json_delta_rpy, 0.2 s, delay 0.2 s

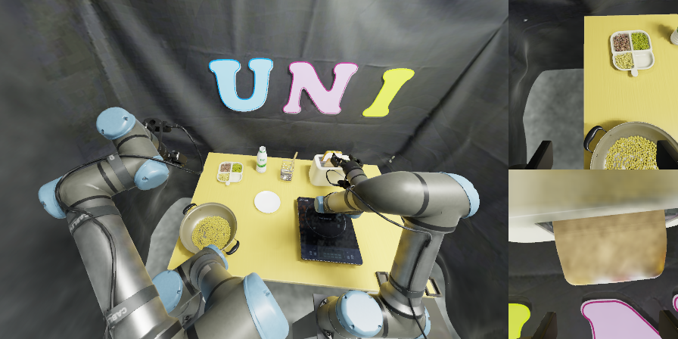R 690 -387 244, 97 10 -21, -8 99 8, 86. L 375 365 420, 47 -1 -88, -2 -100 0, 88. Camera -119 25 962, 67 4 -74, 9 -100 2

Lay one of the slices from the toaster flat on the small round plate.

{"right": {"position": {"x": 0.4, "y": 2.5, "z": 0.3}, "rotation": {"roll": -0.8, "pitch": -1.0, "yaw": -0.3}}}
